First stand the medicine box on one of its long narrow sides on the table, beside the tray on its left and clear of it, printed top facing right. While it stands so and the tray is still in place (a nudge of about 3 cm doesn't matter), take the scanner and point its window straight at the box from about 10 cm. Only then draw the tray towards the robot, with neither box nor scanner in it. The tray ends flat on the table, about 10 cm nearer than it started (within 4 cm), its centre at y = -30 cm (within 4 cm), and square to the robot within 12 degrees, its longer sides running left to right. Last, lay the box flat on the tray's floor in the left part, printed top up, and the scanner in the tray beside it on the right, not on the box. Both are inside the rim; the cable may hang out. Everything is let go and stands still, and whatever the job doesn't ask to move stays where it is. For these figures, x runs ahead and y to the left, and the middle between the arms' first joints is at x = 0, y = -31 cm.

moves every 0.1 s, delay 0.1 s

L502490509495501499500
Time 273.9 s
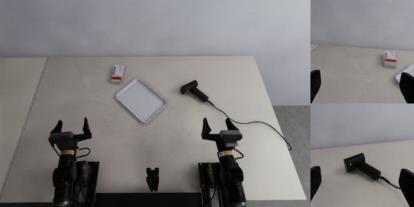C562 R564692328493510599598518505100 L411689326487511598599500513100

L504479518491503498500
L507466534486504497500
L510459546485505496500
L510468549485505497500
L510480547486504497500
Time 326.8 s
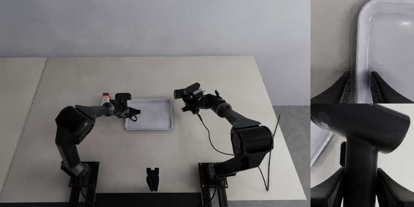C562 R543720364474585546587500549036 L459741357498595530600501503034

L500501498
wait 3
L500489498
L500478499
L495462501499500501500
L491452505498499500500
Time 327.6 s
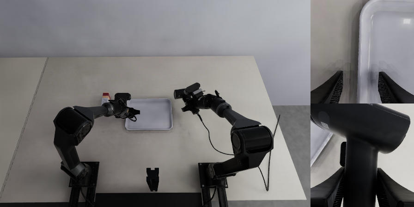C562 R543720364474585546587500549036 L459738356497595530600502502044

L478450511495500499508
L466453516493500499508
L460466517491500499513
L460476517491500499509
L462483516491501499505
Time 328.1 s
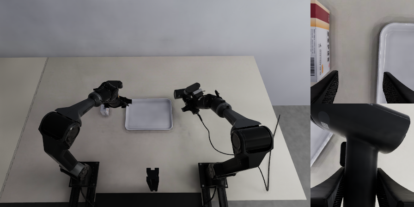C562 R543720364474585546587500549036 L448721361497597522600503502058

L473490511493501499500
L477497509494501499507
L479500508494500499507
L481501509495500499500
L482501509495500499500
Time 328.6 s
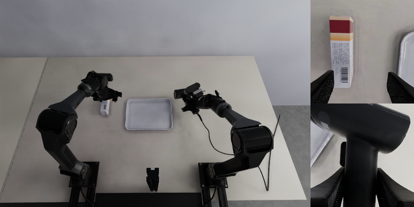C562 R543720364474585546587500549036 L438717366497599515600503500067

L485501507496499499500
L489501505497499499500
L491501504497499499500
L492501504
L492502504497500499500
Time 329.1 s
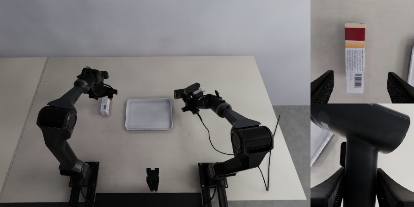C562 R543720364474585546587500549036 L432718369497599511600503500067

L492502504
L493502504
L496501503
L498501502
hold
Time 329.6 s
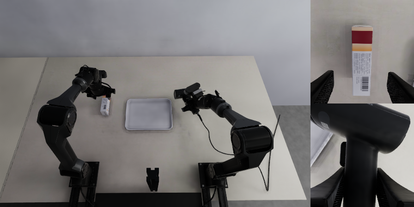C562 R543720364474585546587500549036 L429718370497600509600503499067

hold
L500509501
L500518500
L500529499499498499495
L500536499499498499495
L500534500500498499494
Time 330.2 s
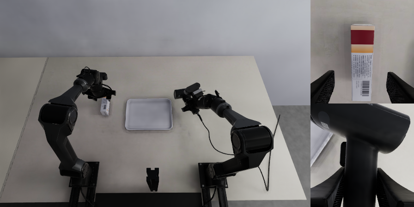C562 R543720364474585546587500549036 L429724370498600507600503499064

L500529500
L500520500
L500514501
L500508501
L500505500
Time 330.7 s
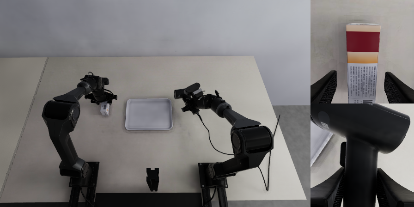C562 R543720364474585546587500549036 L429733370498600507600502499060

L500503500500499499495
L500503499500499499495
L500503499500499499492
L500503500500498500492
L500502500500498500492
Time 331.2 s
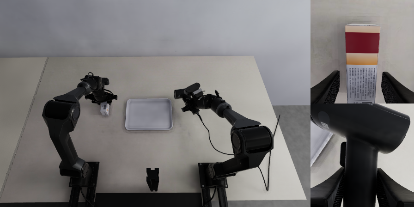C562 R543720364474585546587500549036 L429733370498600507600502500051

L500502500500499500492
L500502500500499500492
L499502500500499500492
L499502500500499500492
L499502500500499500492
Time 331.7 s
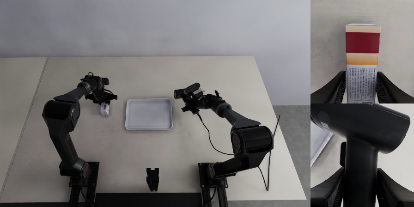C562 R543720364474585546587500549036 L429733370498600507600502500036

L500502500500499500492
L500502500500499500492
L500502500500499500495
L500502500500499500495
L500491500500499500506
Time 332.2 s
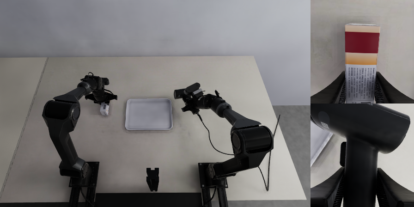C562 R543720364474585546587500549036 L429733370498600507600502500031

L499480500
L499470500
L500461501
L500463502
L500470501
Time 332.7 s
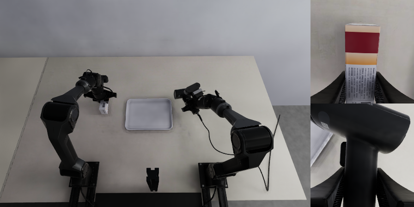C562 R543720364474585546587500549036 L429726370498600507600502501031

L500480500
L499487500
L500490501
L500491502
L500491502
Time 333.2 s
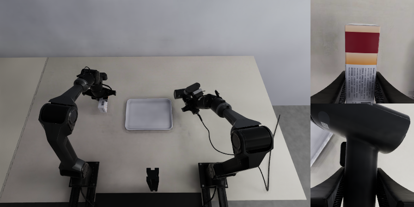C562 R543720364474585546587500549036 L429722370498600506600502501031

L500491502
L500492502
L500492502
L499492502
L500492502
L500492502
L500492502
L500492502
L510492499502500494500
L521492496501500489500
L534495492501500484500
L542499487500501481500
L536501488500501484500
L538502490501501483500
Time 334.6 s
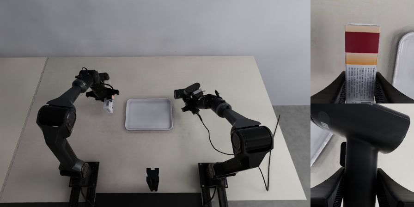C562 R543720364474585546587500549036 L438720367514599506599486503031

L542502491501501481500
L539502492501501483500
L541503491501501482500
L543503490502501481500
L538503491502501483500
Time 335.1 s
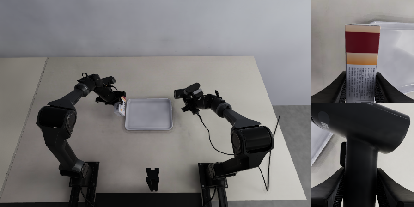C562 R543720364474585546587500549036 L453721363536593506593464504031

L540504491502501482500
L542505490502500481500
L538506491501500483500
L537511491501500484500
L536516491500500484500
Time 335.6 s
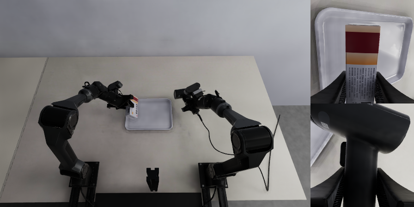C562 R543720364474585546587500549036 L466722359556582508582444503031

L528521492500501487500
L520524494500501491500
L511522496500500496500
L505520497
L503514497
